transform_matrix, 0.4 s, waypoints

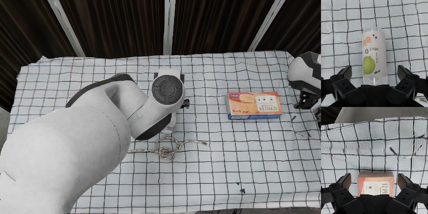R 601 -492 101, 2 0 -100, -100 -3 -2, 85. L 539 -26 113, 32 -1 -95, -3 -100 0, 85. Camera 194 -22 877, 40 3 -92, 4 -100 -1
right matrix: 0.032 -0.999 0.018 0.601 -0.999 -0.032 0.005 -0.492 -0.004 -0.019 -1.000 0.101; gripper: 0.085
left matrix: 0.948 -0.034 0.315 0.539 -0.033 -0.999 -0.009 -0.026 0.315 -0.001 -0.949 0.113; gripper: 0.085

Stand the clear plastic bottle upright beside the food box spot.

right matrix: 0.058 -0.998 0.001 0.601 -0.998 -0.058 0.002 -0.494 -0.002 -0.001 -1.000 0.101
left matrix: 0.952 0.011 0.306 0.558 0.010 -1.000 0.005 -0.027 0.307 -0.002 -0.952 0.042
